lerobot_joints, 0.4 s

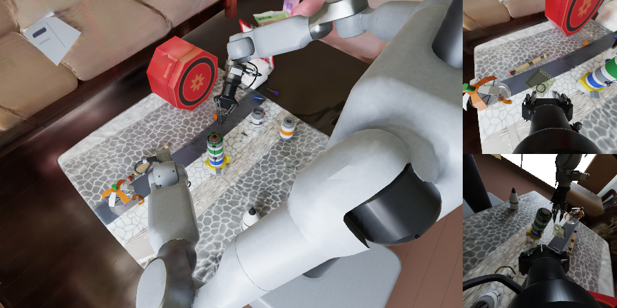R joints -1 58 -58 51 14 34 -58, 509 -93 136, -15 62 -77, 82 52 26, 3. L joints 29 -50 35 -80 -56 37 -5, 523 154 56, 41 -28 -87, -55 -84 1, 49. Camera 28 449 992, 36 -46 -82, -79 -62 0
{"right_j1.pos": -1.3, "right_j2.pos": 57.7, "right_j3.pos": -58.1, "right_j4.pos": 50.5, "right_j5.pos": 13.5, "right_j6.pos": 33.9, "right_j7.pos": -57.8, "right_grip.pos": 3, "left_j1.pos": 28.8, "left_j2.pos": -50.0, "left_j3.pos": 34.8, "left_j4.pos": -79.7, "left_j5.pos": -55.7, "left_j6.pos": 36.9, "left_j7.pos": -5.0, "left_grip.pos": 56}

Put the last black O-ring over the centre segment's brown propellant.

{"right_j1.pos": -1.6, "right_j2.pos": 57.8, "right_j3.pos": -57.9, "right_j4.pos": 50.5, "right_j5.pos": 13.3, "right_j6.pos": 33.8, "right_j7.pos": -57.9, "right_grip.pos": 2, "left_j1.pos": 25.3, "left_j2.pos": -50.8, "left_j3.pos": 37.9, "left_j4.pos": -78.1, "left_j5.pos": -59.8, "left_j6.pos": 38.4, "left_j7.pos": -7.8, "left_grip.pos": 54}
